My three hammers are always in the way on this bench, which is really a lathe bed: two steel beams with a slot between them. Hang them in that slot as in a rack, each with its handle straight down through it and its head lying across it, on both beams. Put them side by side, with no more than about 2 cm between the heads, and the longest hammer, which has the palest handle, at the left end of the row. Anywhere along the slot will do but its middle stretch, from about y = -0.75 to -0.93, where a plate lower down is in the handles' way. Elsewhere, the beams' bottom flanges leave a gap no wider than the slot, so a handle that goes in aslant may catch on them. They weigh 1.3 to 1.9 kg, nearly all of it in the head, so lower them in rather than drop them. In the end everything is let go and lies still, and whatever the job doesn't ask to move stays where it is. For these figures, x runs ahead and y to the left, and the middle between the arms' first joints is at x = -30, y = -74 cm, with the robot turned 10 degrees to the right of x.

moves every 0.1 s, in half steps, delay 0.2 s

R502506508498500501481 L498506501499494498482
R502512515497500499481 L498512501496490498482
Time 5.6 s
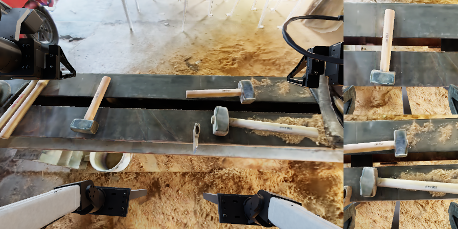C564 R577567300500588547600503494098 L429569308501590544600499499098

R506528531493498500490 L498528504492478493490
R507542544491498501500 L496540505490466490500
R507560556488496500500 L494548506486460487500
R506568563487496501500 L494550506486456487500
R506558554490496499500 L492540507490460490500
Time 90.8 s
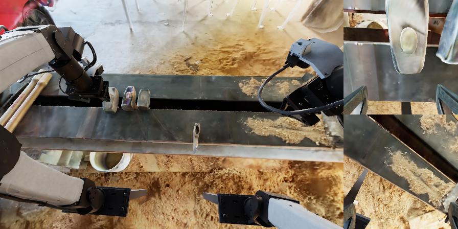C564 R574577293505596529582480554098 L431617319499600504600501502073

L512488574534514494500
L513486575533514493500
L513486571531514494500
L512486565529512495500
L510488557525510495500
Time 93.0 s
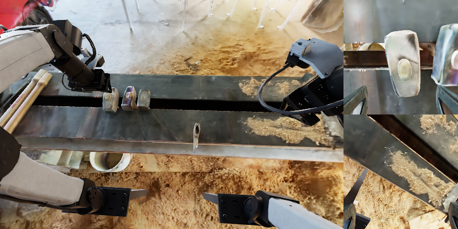C564 R574577293505596529582480554098 L432615328501598519600500496073

L508580502498482501500
L510598506498480501500
L504586511499484503500
L499568514501488502500
L496550516504494502500
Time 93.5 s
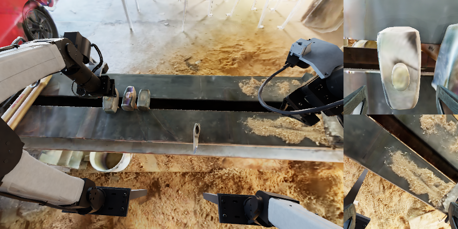C564 R574577293505596529582480554098 L434625327500598518600499504073

L495534512504496502491
L496528505499498503491
L497524499498500504460
L497522495498500504460
L497520495498500504460
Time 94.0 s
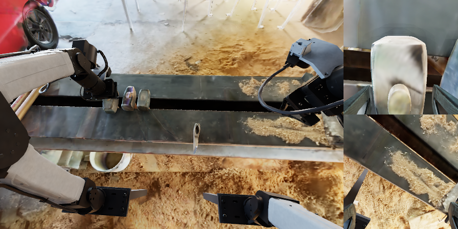C564 R574577293505596529582480554098 L434631330500598520600499508059

L497520495498500504460
L495488524512500505460
L495456551528500505490
L497422571540502505490
L501390590551504505490
L515390590551512505490
L529392590551518505490
L540392590550524503490
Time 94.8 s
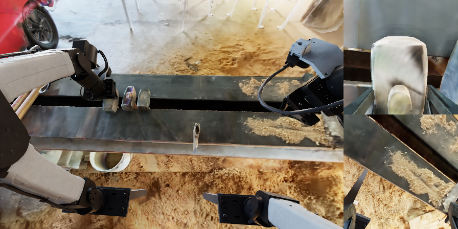C564 R574577293505596529582480554098 L434631330499598520600499508053

L546392589551528501490
L533392589551522501490
L520394587550514499490
L509394587550508499490
L504396588550506499490
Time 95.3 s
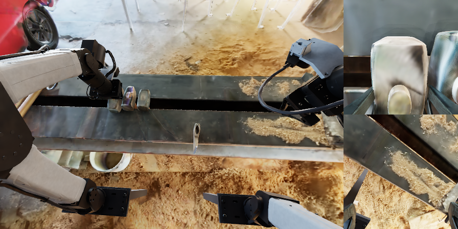C564 R574577293505596529582480554098 L440631331501598521600500497053

L502422571539504500490
L501448555530504499490
L502464543522504499490
L501488522512504500490
L499510503500504500490
L500520493496504500490
L499520494496504500514
L500518493496504500507
L499508494496504500506
L508492493496506498500
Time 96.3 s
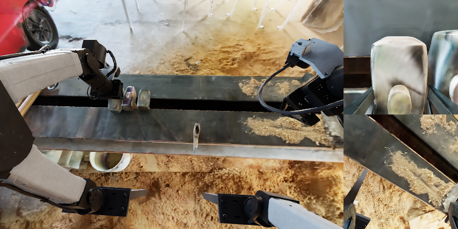C564 R574577293505596529582480554098 L440631331500598521600501496057

L509450495496506498500
L510414494496504498500
L528372488501504497539
L543352475503502498539
L561350446505500497522
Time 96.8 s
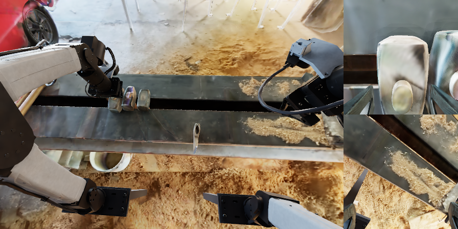C564 R574577293505596529582480554098 L440626331499598519600502496068

L566358430503496498500
L551392429502494499500
L532418440500492500500
L508454458498492501500
L497472474497494502500
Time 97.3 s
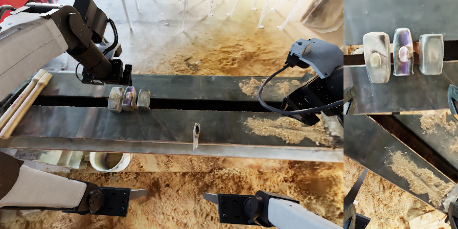C564 R574577293505596529582480554098 L453602326502597525600500493098

L494478485
L495478491
L494478494
L495480496
L497482495
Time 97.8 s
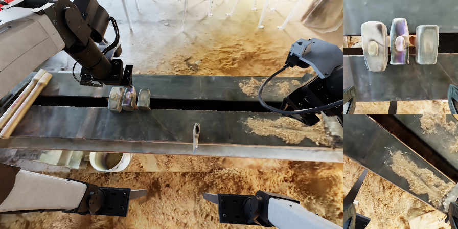C564 R574577293505596529582480554098 L454599322500598522600501495098

L498484497
L498490497
L500494500
hold
hold
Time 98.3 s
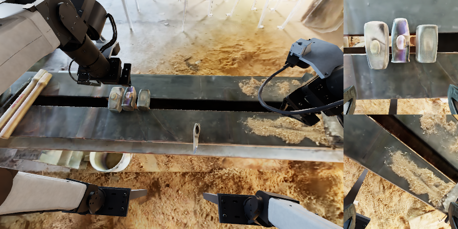C564 R574577293505596529582480554098 L453597321500597523600501495098

hold
L509512508497500499460
L518524515495500499460
L533546525487500498475
L548570532479500500500
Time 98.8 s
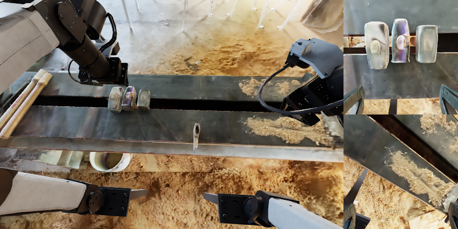C564 R574577293505596529582480554098 L453597321500597524600501496070

L554578534477500500500
L550576527478498499500
L542564520483498498500
L537556516487498498500
L535550512487498498500
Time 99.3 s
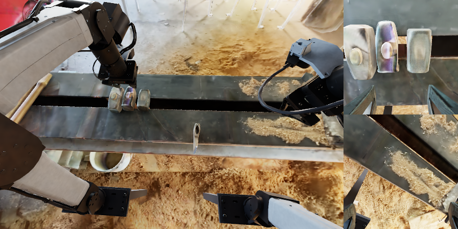C564 R574577293505596529582480554098 L461607326499599513600502495056

L531546510489498497500
L526540508489498497500
L521538504489500497500
L521536504490500499500
L522536501490500499500
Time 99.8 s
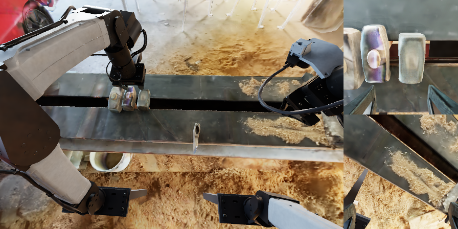C564 R574577293505596529582480554098 L465613329498600509600502497056

L521536500490500499500
L521538500489500497500
L516534500490500499500
L514530501492500498500
L513524499494502497500
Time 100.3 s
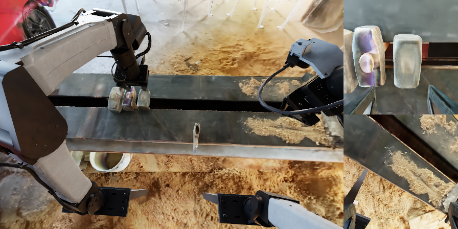C564 R574577293505596529582480554098 L467615330498600507600502497056

L512522497494502497500
L510522497494502497500
L510522497494502497500
L510520497494502497500
L507516496
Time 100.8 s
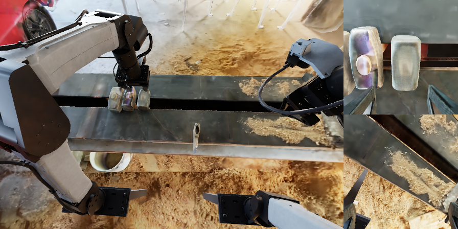C564 R574577293505596529582480554098 L468616330498600506600502497056

L502510496
L501504497
hold
L498502497
L498502497
